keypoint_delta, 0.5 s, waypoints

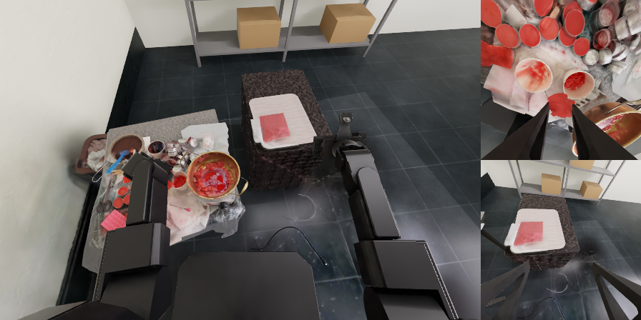R 302 519 384, 8 54 83, 99 -15 0, 99. L -257 621 261, 7 99 12, 51 -14 85, 35. Base. Camera 730, 0 87 50, 100 0 0

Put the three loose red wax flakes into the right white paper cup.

R500500500 L509506530496499504507500508 B500500500
